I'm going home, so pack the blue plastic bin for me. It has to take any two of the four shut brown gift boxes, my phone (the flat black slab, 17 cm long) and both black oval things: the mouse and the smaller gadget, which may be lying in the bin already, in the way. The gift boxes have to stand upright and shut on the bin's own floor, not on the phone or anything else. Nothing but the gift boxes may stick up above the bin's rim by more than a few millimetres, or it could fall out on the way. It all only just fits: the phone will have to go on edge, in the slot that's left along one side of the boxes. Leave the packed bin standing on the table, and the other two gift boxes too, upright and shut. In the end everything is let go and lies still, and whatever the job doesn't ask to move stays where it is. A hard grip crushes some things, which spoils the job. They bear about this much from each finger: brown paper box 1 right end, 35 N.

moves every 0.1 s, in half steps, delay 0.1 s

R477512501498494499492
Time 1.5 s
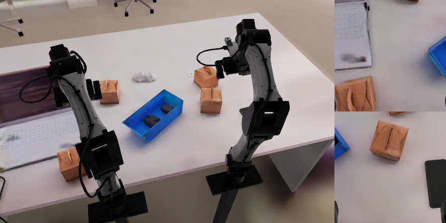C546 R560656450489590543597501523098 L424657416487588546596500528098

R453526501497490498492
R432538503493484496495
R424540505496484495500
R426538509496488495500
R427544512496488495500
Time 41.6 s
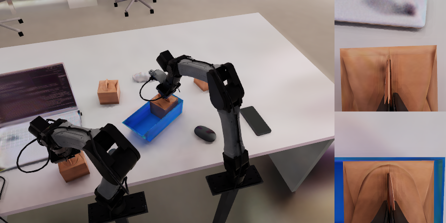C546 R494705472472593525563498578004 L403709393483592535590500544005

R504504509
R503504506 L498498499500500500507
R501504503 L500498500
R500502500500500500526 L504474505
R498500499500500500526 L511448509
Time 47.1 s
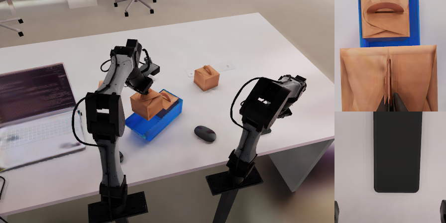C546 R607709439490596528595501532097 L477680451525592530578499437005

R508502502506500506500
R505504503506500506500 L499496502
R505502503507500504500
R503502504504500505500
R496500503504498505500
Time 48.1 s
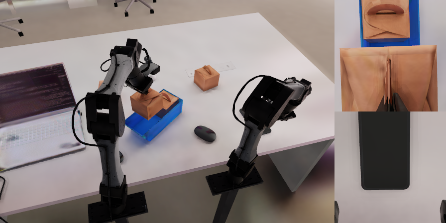C546 R611711439491595529595500531097 L477680451525592530578500437005

R488496500503498506500
R490496501
R494496499
R497498498
R497498498
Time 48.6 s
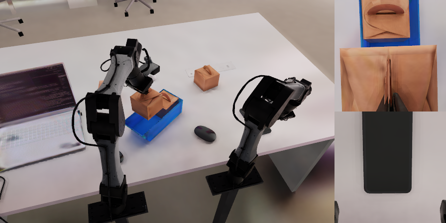C546 R610711440488595530595502532097 L477680451525592530578500437005

hold
hold
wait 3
R499516506 L504508497
R498534512 L508514498
R495562520 L510532499
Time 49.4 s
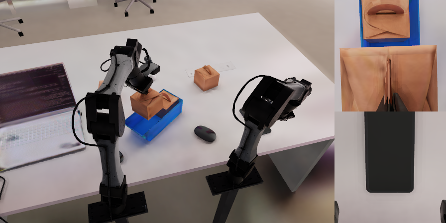C546 R609712439488595530595502532097 L477680451525592530578500437005

R493584528 L512548500
R494570527 L508542498
R499566530502504497500 L506544506
R505560532504506493500 L504550514507498499500
R505560528501504494500 L505572519508498498500
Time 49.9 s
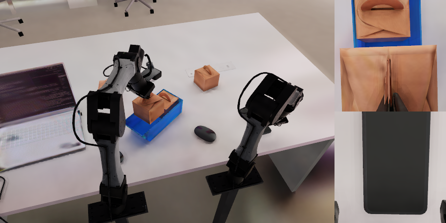C546 R607724443486594530595503532097 L478689452525593528577499437005

R503554520 L507580525510498494500
R507534516500504496500 L508554527513498493500
R508522509500504496500 L507546532513498493500
R505518503 L506548533510498494500
R503518499 L505554524505498496500
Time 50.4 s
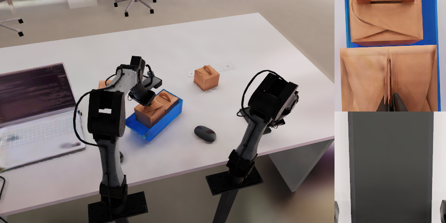C546 R607728446488594532595502531097 L479700455526591533577500437005

R499518497 L503560515
R499518497 L501546507
R499514497 L500530504
R501508498497500498460 L501520503
R503502499498500499460 L499518502
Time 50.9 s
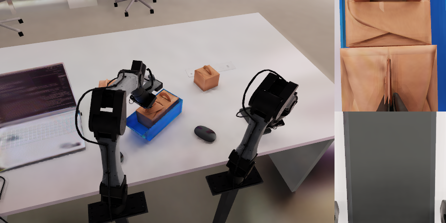C546 R607730446488594530595502530080 L480705456527591533577500437005

R501502498498500499460 L499518502
R501500498498500499460 L501518503
R499500497498500499460 L499516502
R501502498498500499460 L499510502
R499502497 L499508502
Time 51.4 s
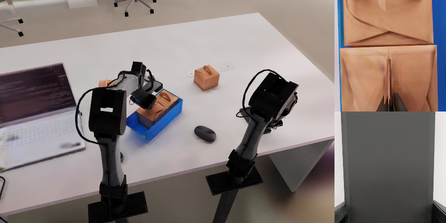C546 R607730446488595530595502530076 L480707456527590533578500437005

R501500498 L499504502
R501500498 L498502499500500500526
R500500500 L498502499500500500526
R498500499 L497502496499500502515
L498504492
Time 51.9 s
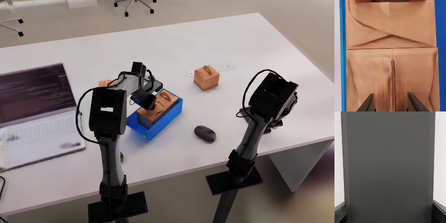C546 R607730446488595530595502530076 L480707458528590535578501437029

L498504492
L498504492
R494474499 L498502492
R485448498 L498502492
R454418497501504507490 L498478495
R428394498502508517490 L497456496
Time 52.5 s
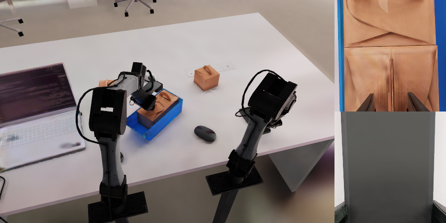C546 R604728444488596526595503530076 L480708456527590533578500437029

R415394508507512520490 L498436499499498497512
R413408511510514524490 L502420505501496494512
R410428509510514526490 L501416503500494491507
R435448509510512524490 L501436498500494491500
R430452511510512524490 L499448493497490485500
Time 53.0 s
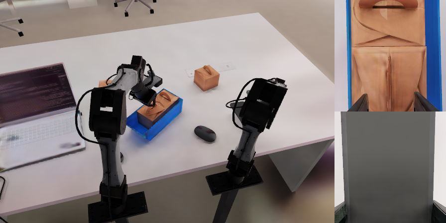C546 R589716443482595524596512526076 L480699457527591532579497439041

R421452510511512525490 L500454488494486478500
R405448511513512526490 L500444488492482473500
R426454509514510524490 L504442497498488478500
R426454509511512525490 L506438497499486477500
R423456510510514526490 L508438493499486474500
